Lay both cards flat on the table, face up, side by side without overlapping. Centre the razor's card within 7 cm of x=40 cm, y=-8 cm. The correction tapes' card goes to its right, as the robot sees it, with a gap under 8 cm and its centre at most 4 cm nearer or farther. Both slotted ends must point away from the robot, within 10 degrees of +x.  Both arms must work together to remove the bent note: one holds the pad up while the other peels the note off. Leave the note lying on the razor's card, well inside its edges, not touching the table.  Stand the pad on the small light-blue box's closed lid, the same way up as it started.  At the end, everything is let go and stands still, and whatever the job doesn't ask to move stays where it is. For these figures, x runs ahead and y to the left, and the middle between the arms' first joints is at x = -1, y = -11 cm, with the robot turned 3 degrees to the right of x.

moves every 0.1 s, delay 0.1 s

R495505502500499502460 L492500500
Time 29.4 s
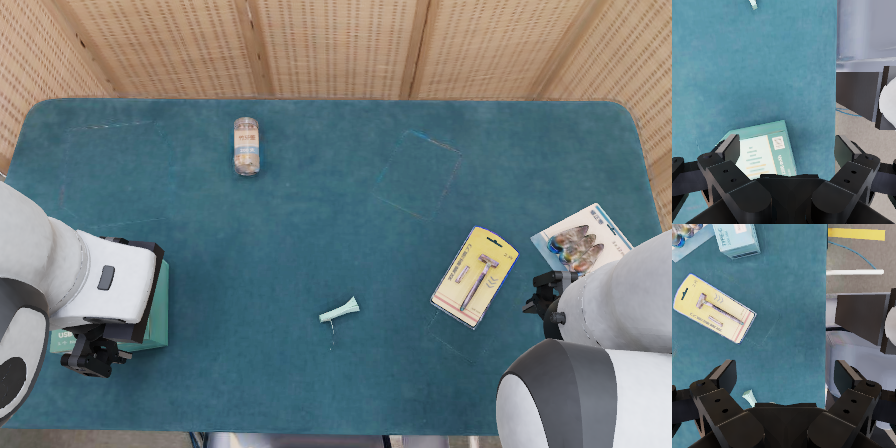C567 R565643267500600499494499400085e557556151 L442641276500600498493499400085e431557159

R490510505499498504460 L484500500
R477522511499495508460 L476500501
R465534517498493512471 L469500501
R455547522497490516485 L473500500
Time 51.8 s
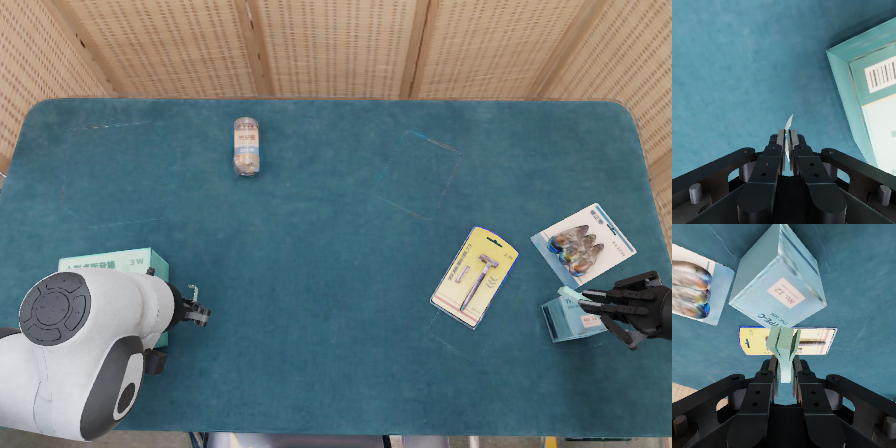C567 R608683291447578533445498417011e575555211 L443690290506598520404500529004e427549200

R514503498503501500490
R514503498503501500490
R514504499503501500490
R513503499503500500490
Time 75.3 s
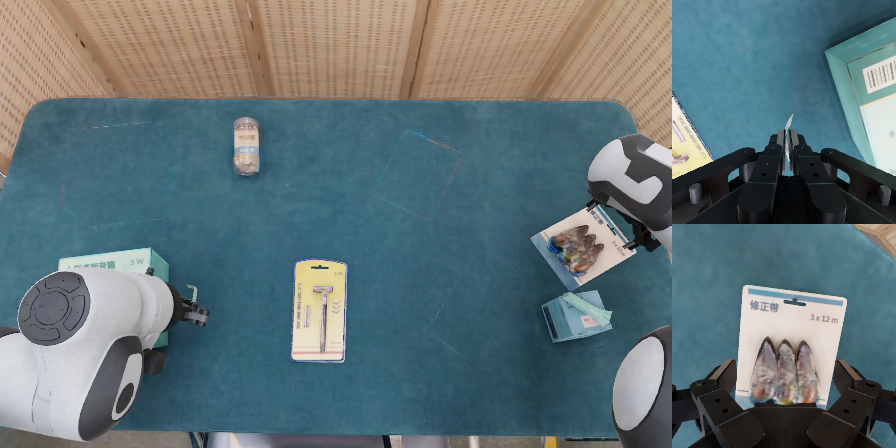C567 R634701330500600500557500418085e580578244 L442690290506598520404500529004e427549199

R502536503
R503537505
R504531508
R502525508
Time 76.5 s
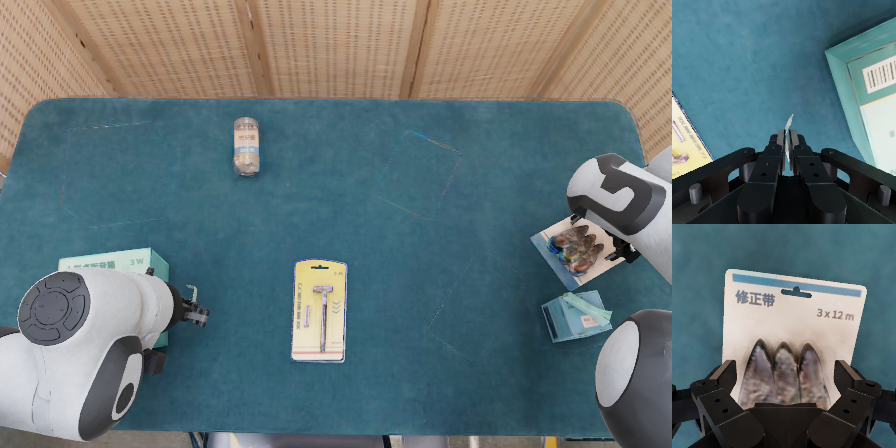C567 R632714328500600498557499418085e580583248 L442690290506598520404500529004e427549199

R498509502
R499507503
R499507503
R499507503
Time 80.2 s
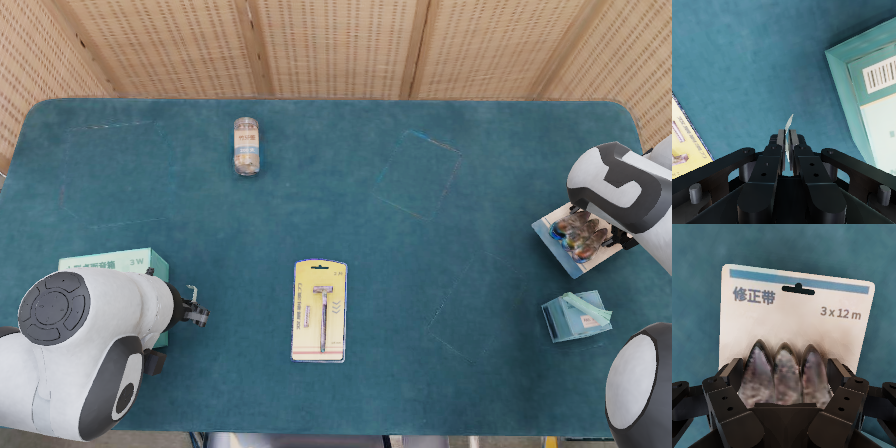C567 R624704333499600503563503422072e577577244 L442690290506598520404500529004e427549199

R419489486497478499490
R422491486498478498490
R426491484499477498490
R430490482499477497490
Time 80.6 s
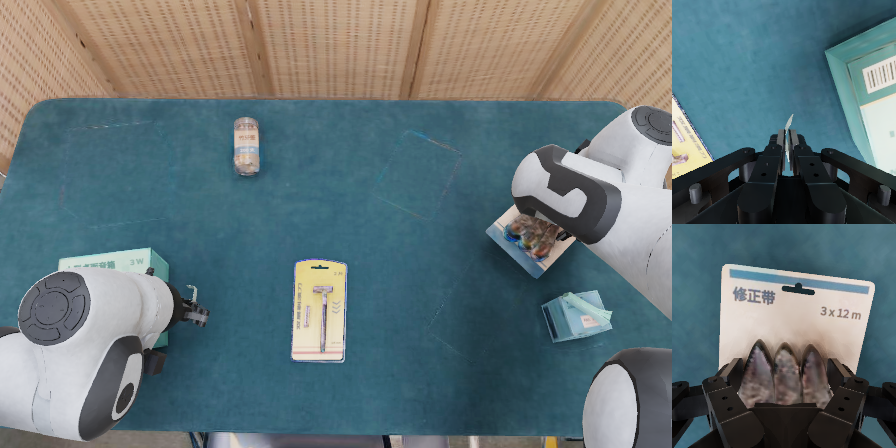C567 R598704333498600501578502437072e570573241 L442690290506598520404500529004e427549199

R432489477499476497490
R433489472500476497490
R435490465500476498490
R437490459500476498490
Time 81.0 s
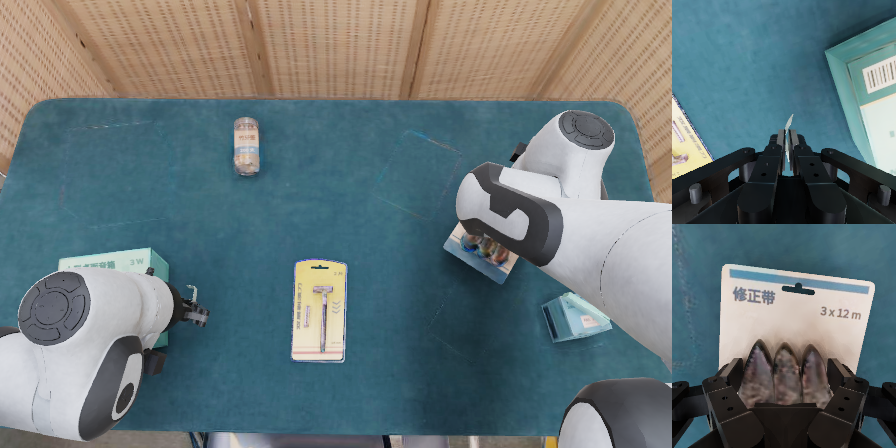C567 R576704330498600500590502456072e564569238 L442690290506598520404500529004e427549199

R441491451500477497490
R444491447500477497490
R446492442500477497490
R448492440501477498490
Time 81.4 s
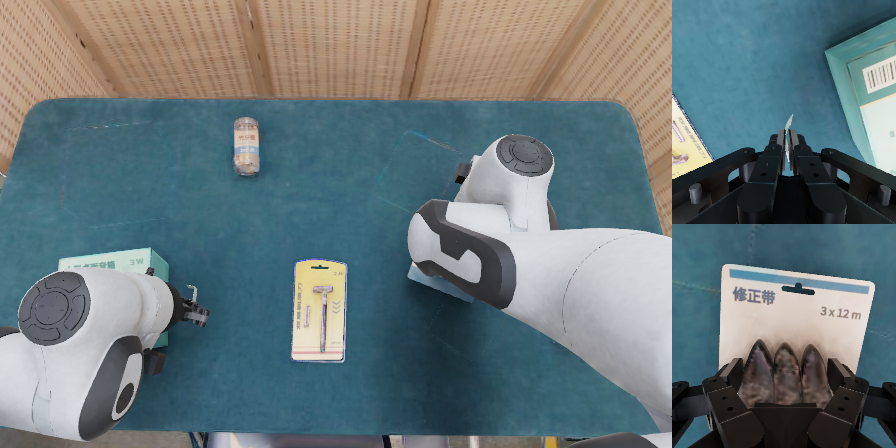C567 R556705319498600500597502477072e559564232 L442690290506598520404500529004e427549199

R449492439501477498490
R451492439501477498490
R459499447501479497490
R467506455501482497490
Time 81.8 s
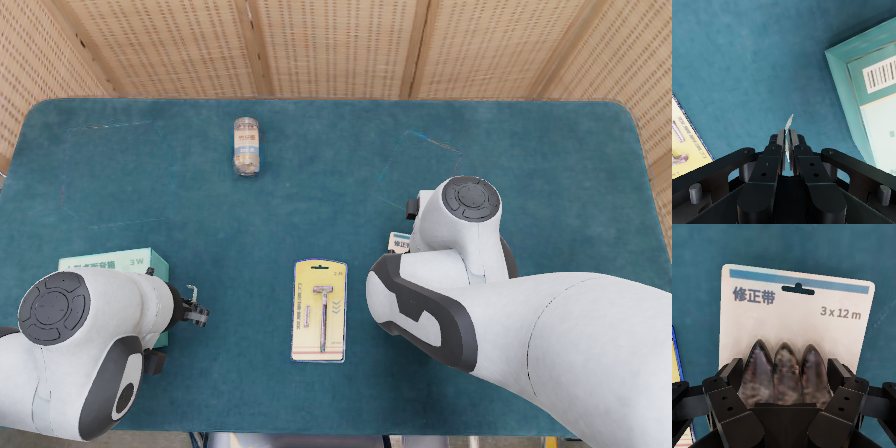C567 R539705304498600499600502498072e555560227 L442690290506598520404500529004e427549199

R482516468501488497490
R493524479501493498490
R501523489501496498490
R503522495
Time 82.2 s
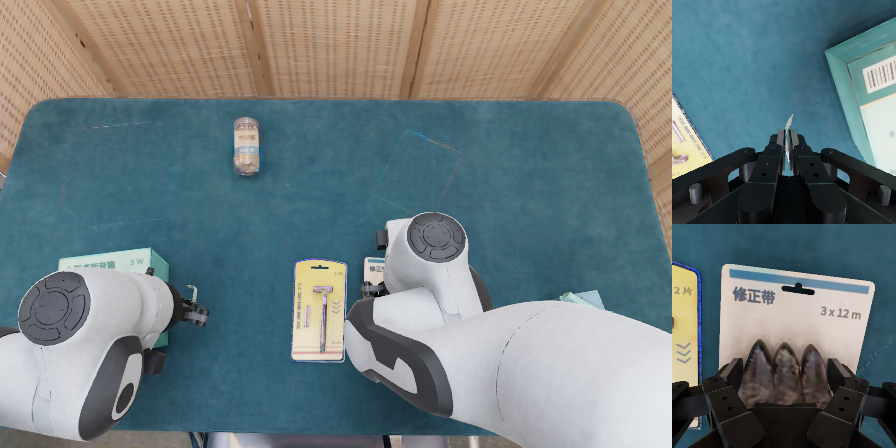C567 R533710297498600500600502508072e553560226 L442690290506598520404500529004e427549199

R504520497
R504517499
R504512500
R503507501
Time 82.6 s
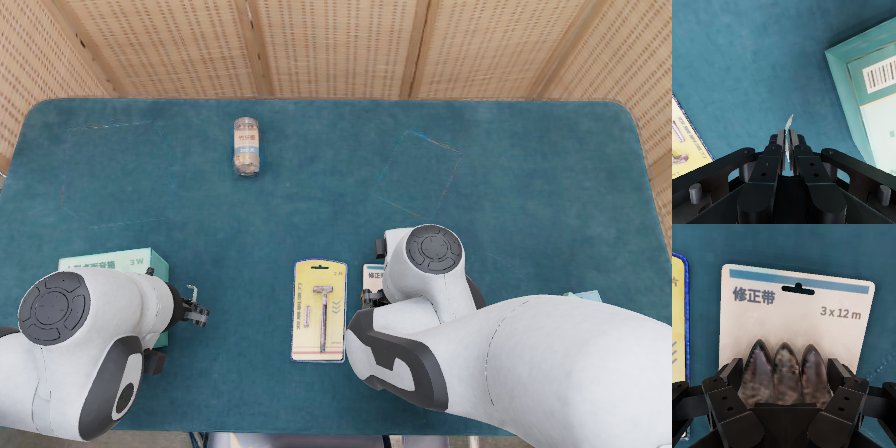C567 R533715296498600500600502509072e553562229 L442690290506598520404500529004e427549199

R503504501500500498514
R503502502500500498513
R503502502500500498513
R503502501500500498508
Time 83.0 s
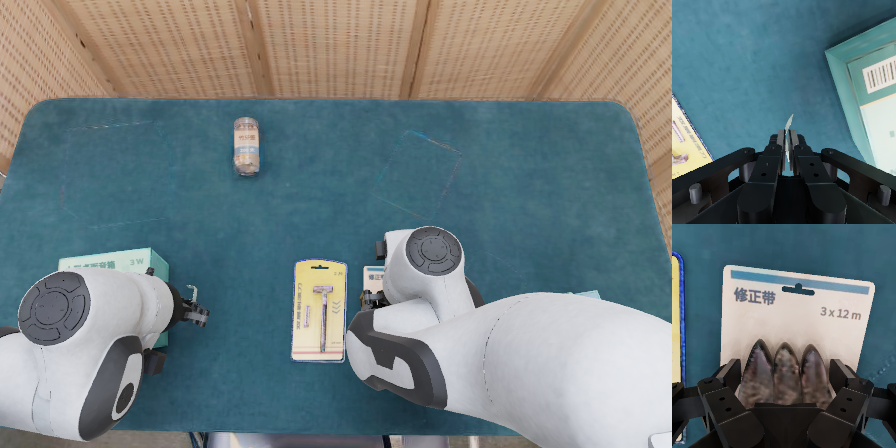C567 R533716296498600500600502509085e553563230 L442690290506598520404500529004e427549199

R503492501
R503482500
R505465500
R506449497
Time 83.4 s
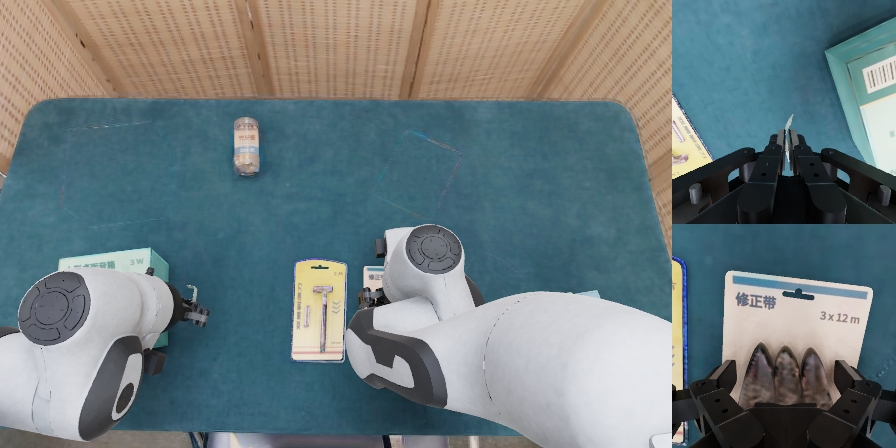C567 R533714297498600501600502509085e553561228 L442690290506598520404500529004e427549199

R518439495 L509502500500499500496
R529434492 L518503500
R546441489 L535506500499497499496
R558450485 L547509501499496499496
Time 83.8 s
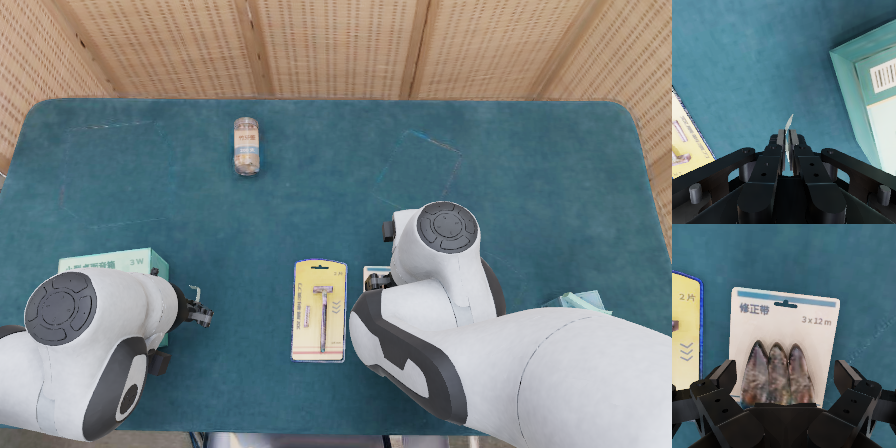C567 R537701300499600502600501508085e555556219 L445690290506598520404500528004e428549200

R565459482 L556511502500495498496
R568464482 L560513504500495498496
R566466483 L560514504500494498496
R564465484 L558514505500494498496
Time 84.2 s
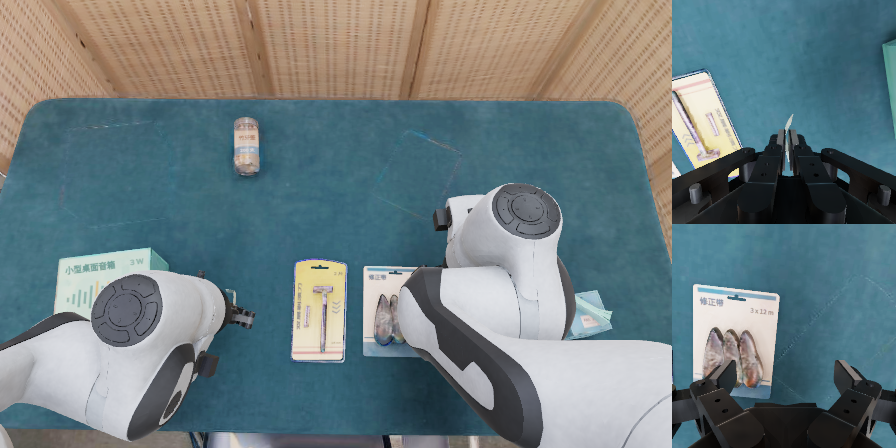C567 R559688299500600502600500508085e559552207 L464693289507598519403502524004e435549206

R559466484 L558513506500494498496
R555466485 L557512507500494497496
R542471487 L550517507501494497496
R532476489 L543522507501495497496
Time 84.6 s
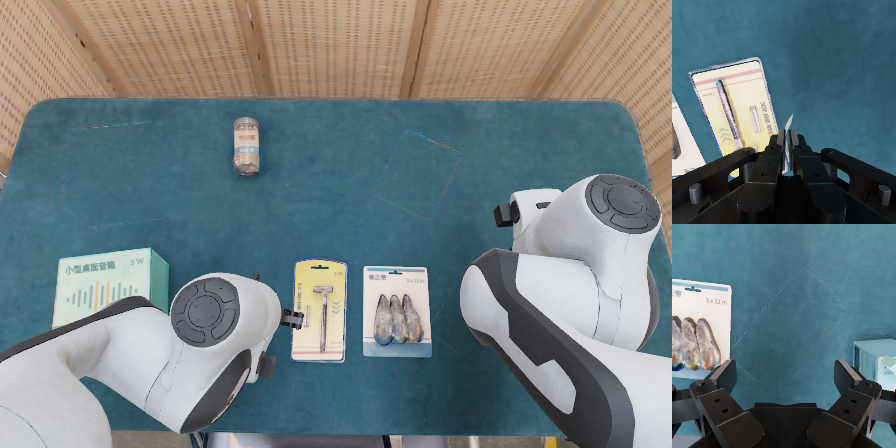C567 R578680297500600502600500508085e561550201 L482696288507598518402504519004e443551214

R516484491 L528527506501496498496
R506490491 L515530506
R500493491 L506522507
R499494491 L501512507
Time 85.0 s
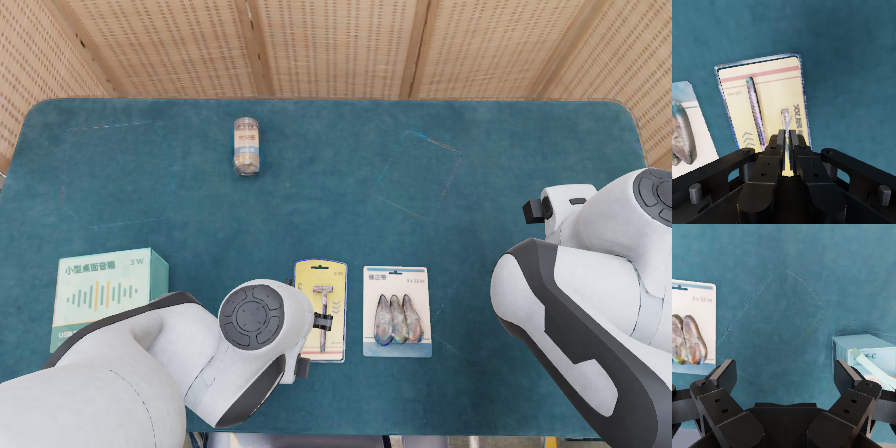C567 R582677297500600502600500508085e562550198 L489705288508598517401505516004e451554221

R499494491 L500503507
R499494491 L500497507
R499494491 L500494506
R499494491 L500494505
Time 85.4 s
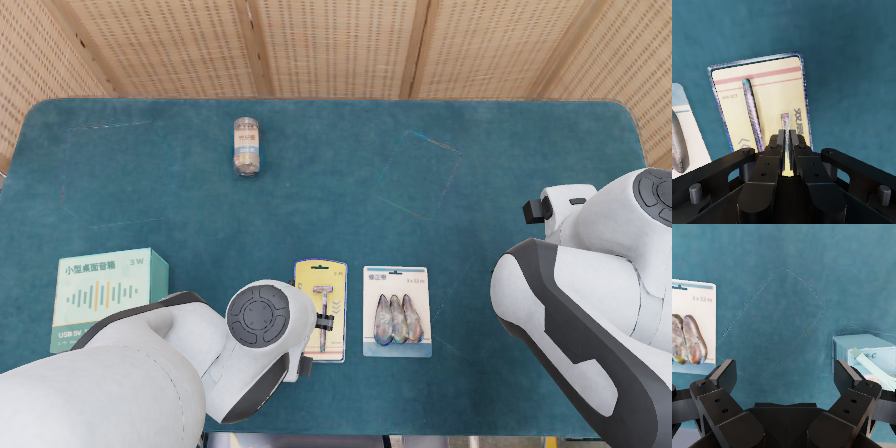C567 R582677296500600502600500508085e562550198 L489707289507598517401505516004e453556224

R499494493 L499495504
R499495495 L499495504
R499497497 L499495504
R499499498 L499495504
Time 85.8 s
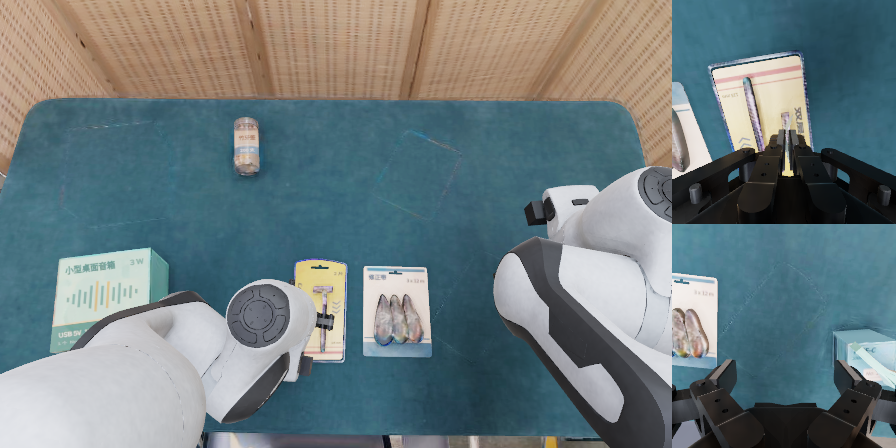C567 R582675295500600500600500509085e562549197 L489707289507598517401505516004e453556224

R499501498 L499495504
R499501498 L499495503
R498501498 L498496502
R498501498 L497497501
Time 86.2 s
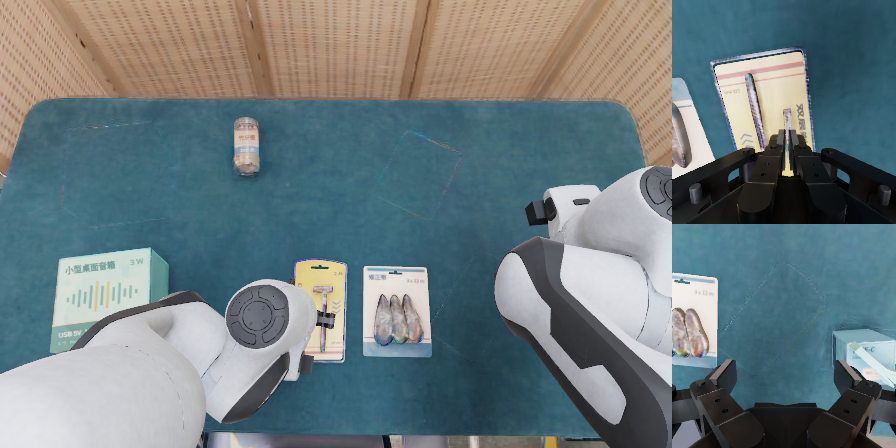C567 R582675295500600500600500509085e562549196 L490706290508598518401505516004e453556224

R498501498 L497497501
R498501498 L497497501
R499501498 L497497500
R499501498 L497497500
R499501498 L498497500
R499501498 L498497500
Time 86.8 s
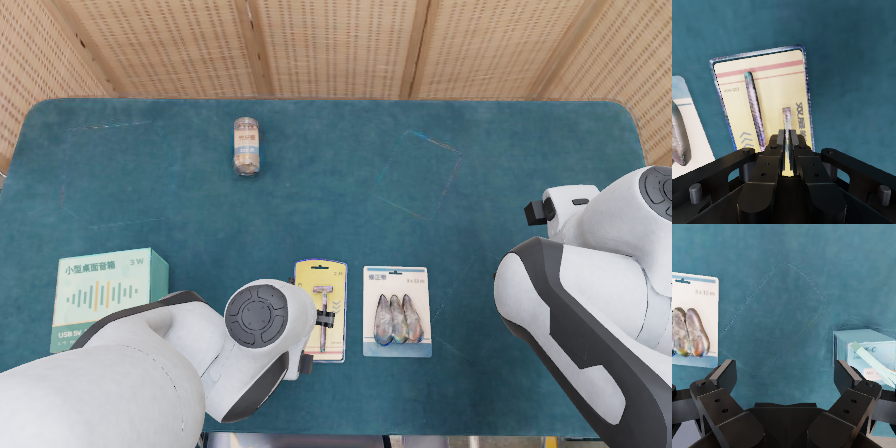C567 R582675295500600500600500509085e562549196 L490706290508598519401506516004e453556224

R499501498 L498497500
L498497500
L498497500
L498498500
L498498499
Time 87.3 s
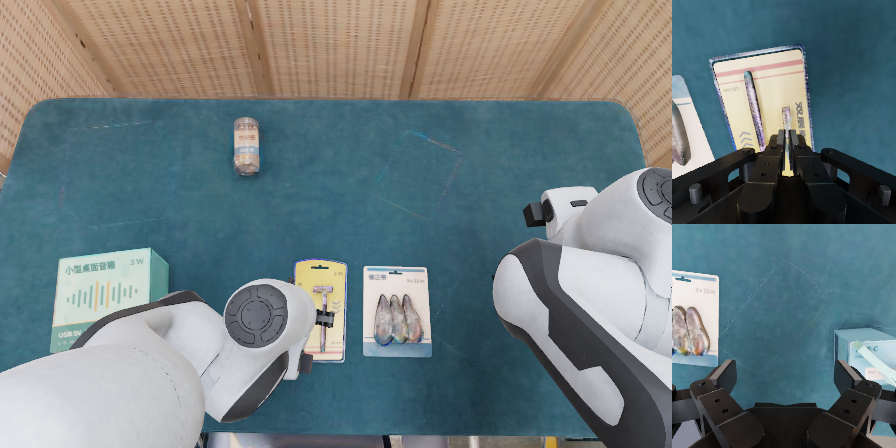C567 R581676294499600500600501509085e562549196 L489706290508598519401506515004e453556224

L499498499
L499498498
L499498498
L499498498
L499498498
L497504497
L496509497
L495513496
L495516496
L496518498
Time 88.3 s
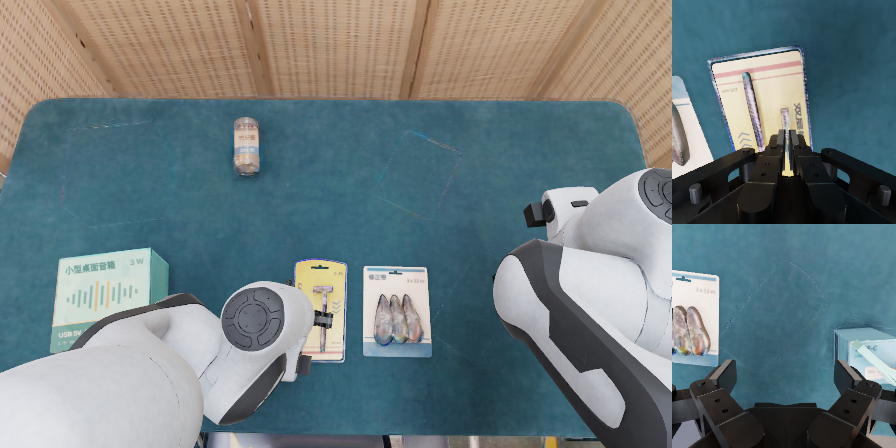C567 R581675294499600500600501509085e562549196 L489707290509598519401506515004e453556225

L496518499
L497519501
L498519501
L498518502
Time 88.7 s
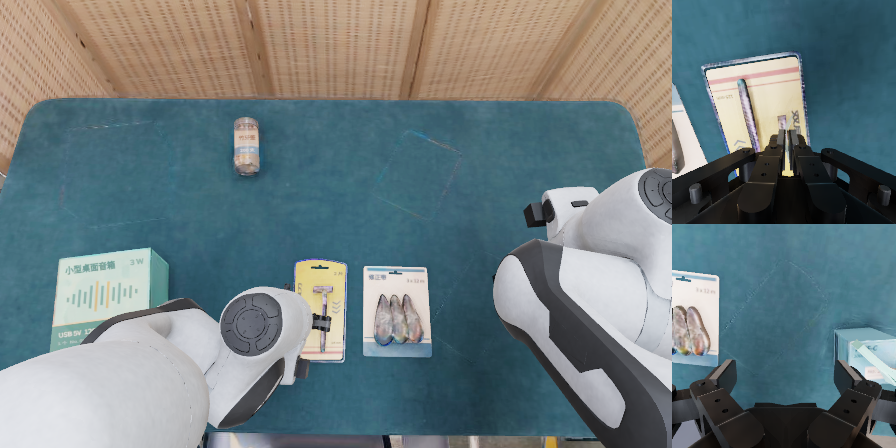C567 R581675294499600500600501509085e562549196 L488710289509598519401506515004e455557227

L499515502
L500512503
L500510503
L501508504
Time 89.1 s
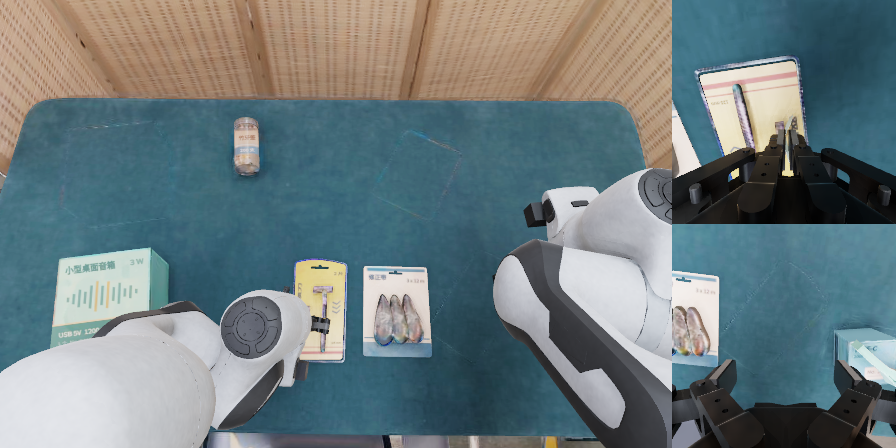C567 R581675294500600500600500509085e562549196 L488711288509598519401506515004e456558228

L501508504
L501508504
L501508504
L501508504
L501508504
L501507503
L501505502
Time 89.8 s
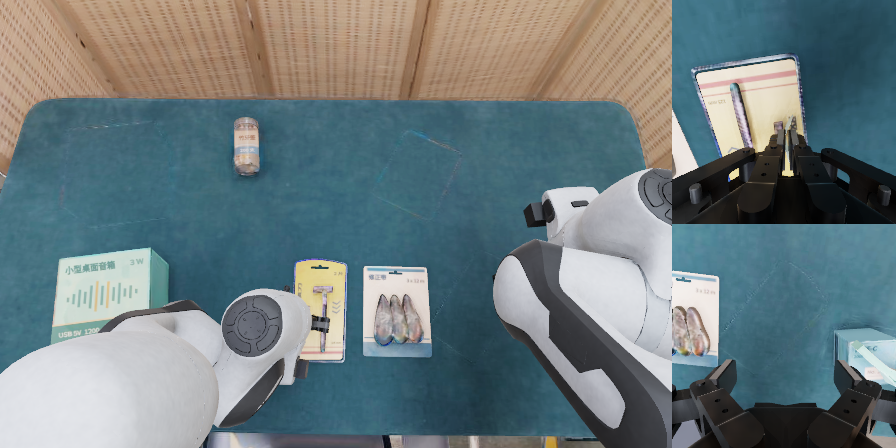C567 R581676294500600500600500509085e562549196 L488713289508598519401506515004e456559229

L501502500
L501502500
L502498500500500500514
L503494500500500500507
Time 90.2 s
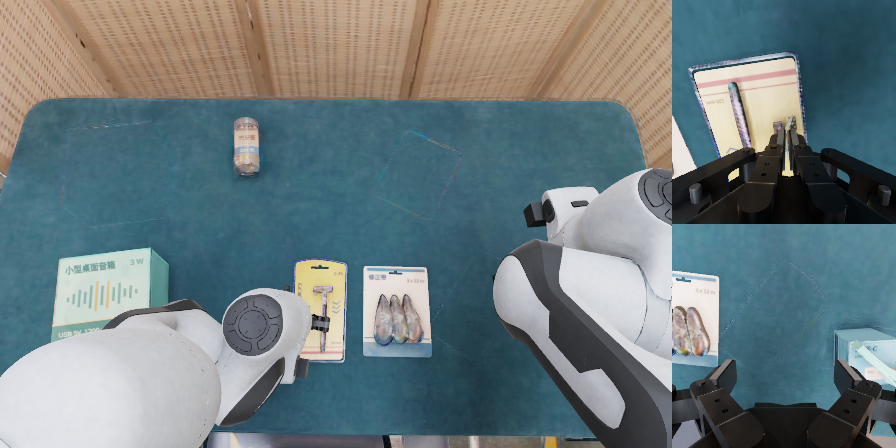C567 R581676294500600500600500509085e562549196 L488713289509598519401506515004e457559230

L507494499500500500507
L512494498
L515495496
L517496495
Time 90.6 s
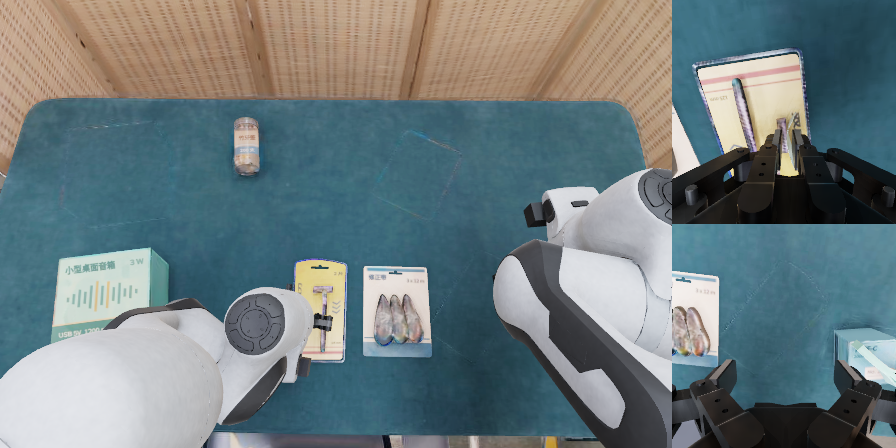C567 R581676294500600500600500509085e562549196 L490712290509598520401506516011e457559230

L515497495
L513498495
L508491496
L505484497
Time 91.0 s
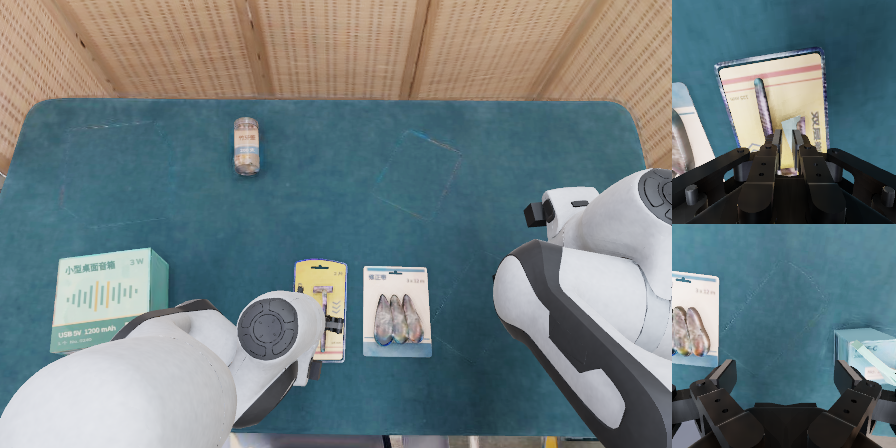C567 R581676294500600500600500509085e562549196 L494711289510597521402507516011e459559228

L502475497498498501534
L501467495498498501534
L499453491499499500534
L498442488499499500522
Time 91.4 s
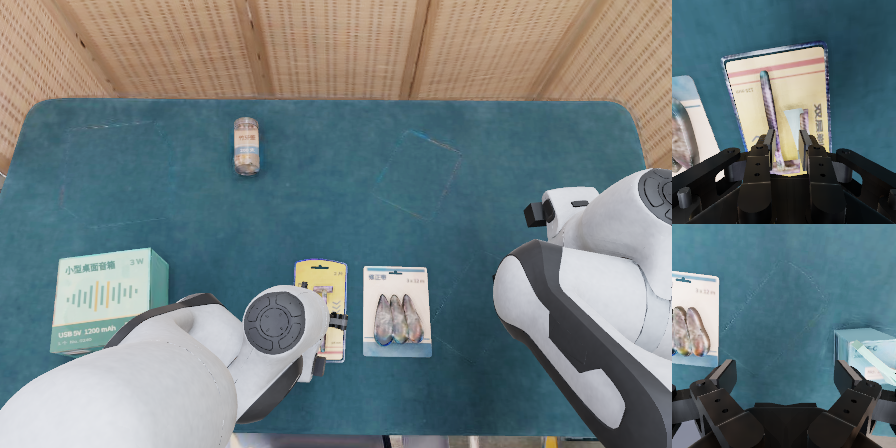C567 R581676294500600500600500509085e562549196 L495707291508598520401505516034e456557224

L498440484499499500511
L496442480
L494458480
L493474481
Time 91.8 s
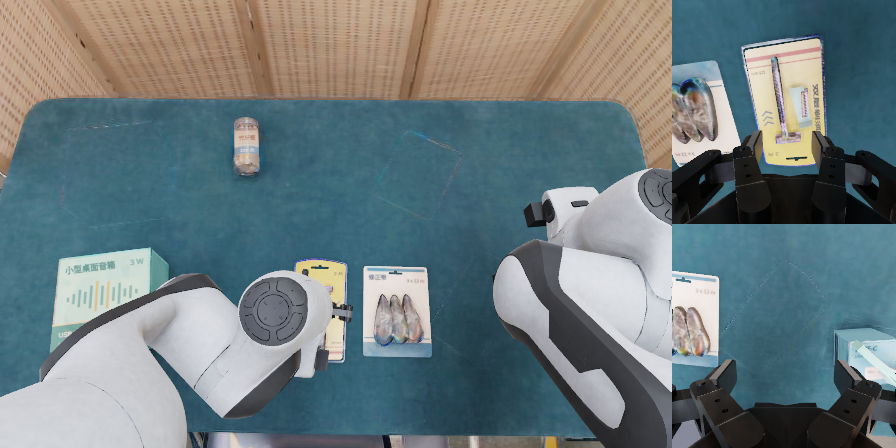C567 R581676294500600500600500509085e562549196 L496692291509597521401506515045e448552215

L493487482
L494495484
L495497486
L496496488
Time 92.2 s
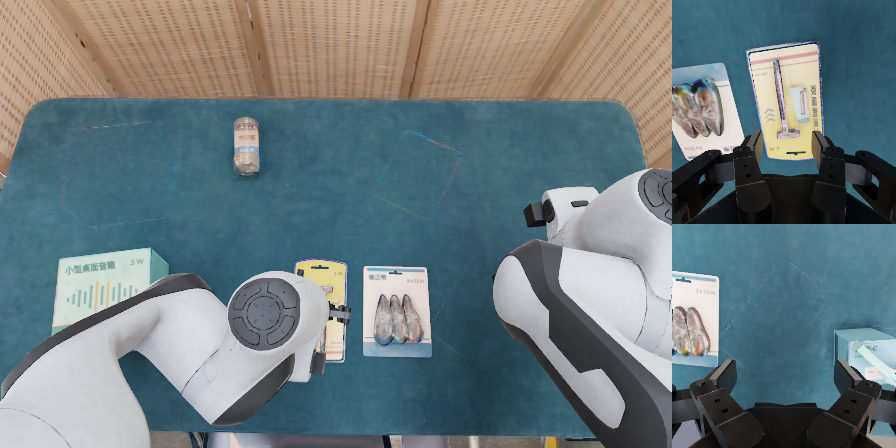C567 R581676294500600500600500509085e562549196 L495690289509597520401506515045e443551211

L496495488
L496495489
L496495489
L496495489
L496495489
L496495489
L497494489
L498494491
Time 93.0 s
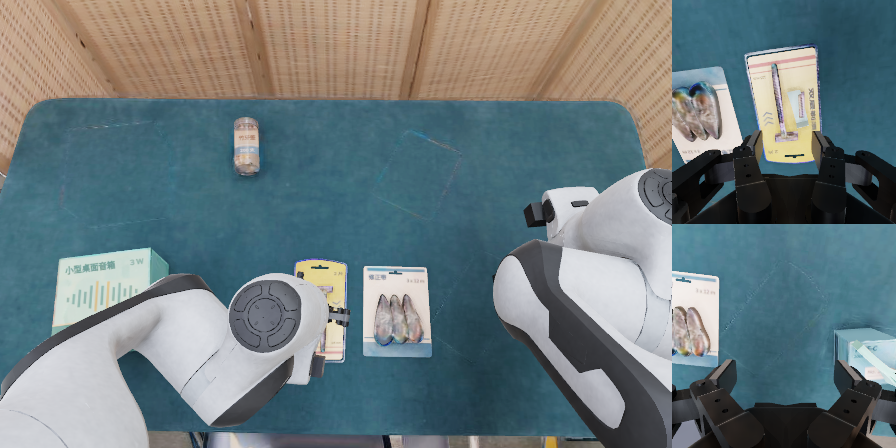C567 R581676294500600500600500509085e562549196 L494690288508598520401505515045e443550211

L499495494
L499497497
L499498498
L499499499
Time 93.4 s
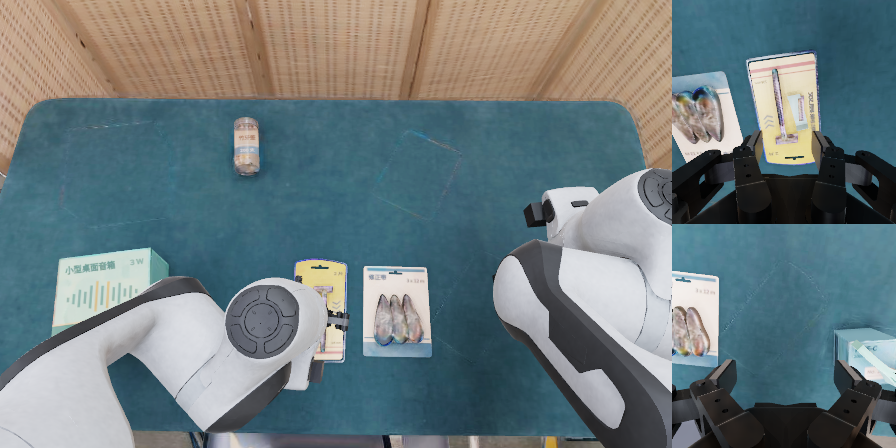C567 R581676294500600500600500509085e562549196 L494689287508598520401506515045e441550209

hold
hold
hold
hold
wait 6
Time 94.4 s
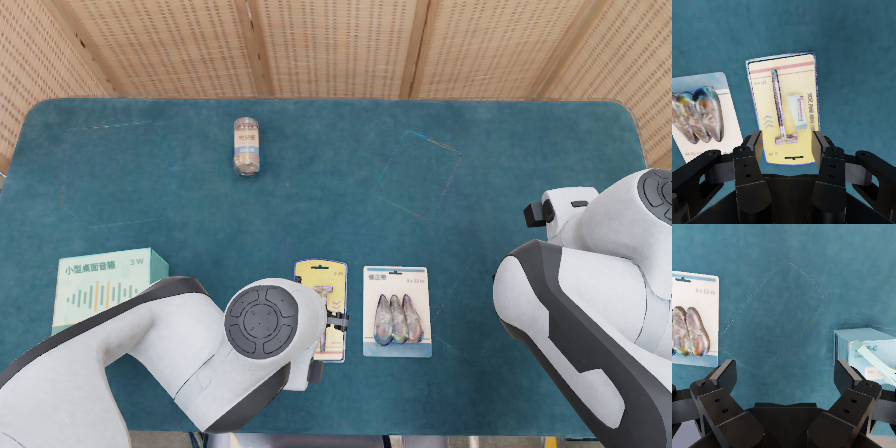C567 R581676294500600500600500509085e562549196 L494689286508598520401505515045e441550209

hold
hold
hold
hold
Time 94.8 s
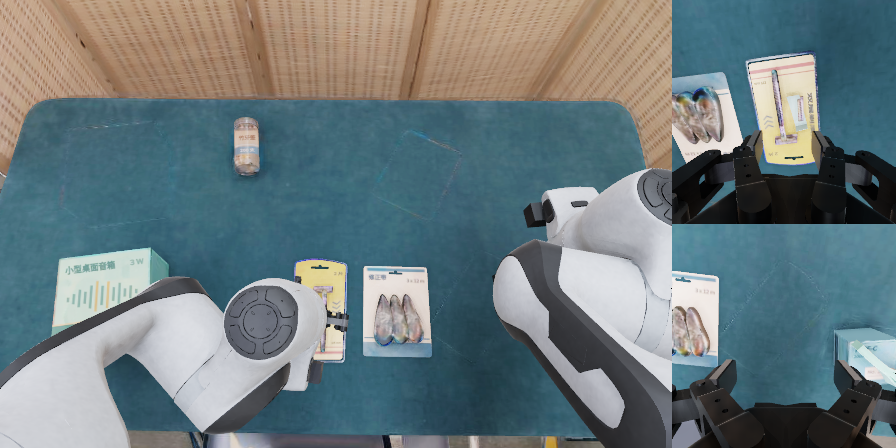C567 R581676294500600500600500509085e562549196 L494689286508598520401505515045e441550209

hold
hold
hold
hold
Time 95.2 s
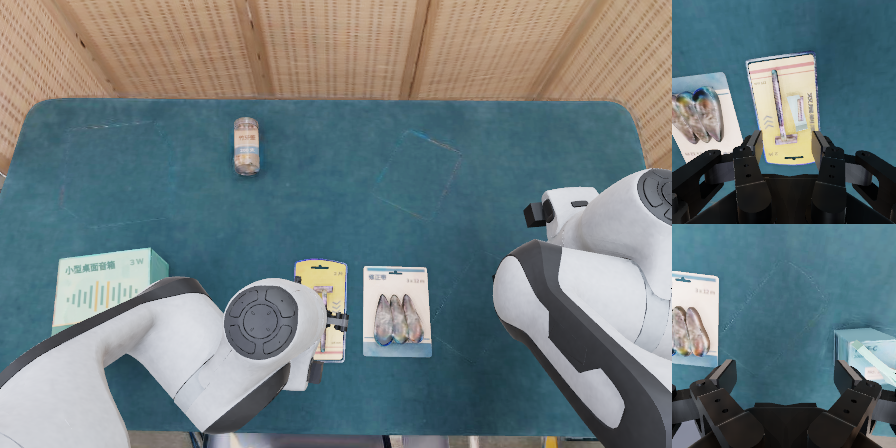C567 R581676294500600500600500509085e562549196 L494689286508598520401505515045e441550209

hold
hold
hold
hold
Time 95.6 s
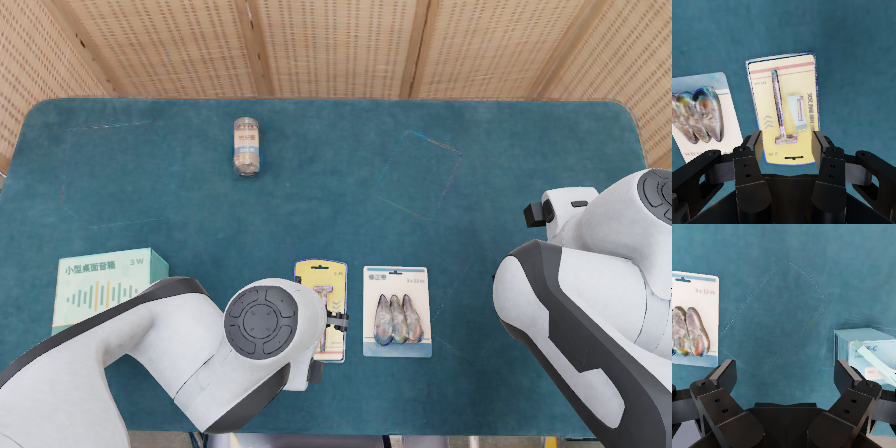C567 R581676294500600500600500509085e562549196 L494689286508598520401505515045e441550209

done
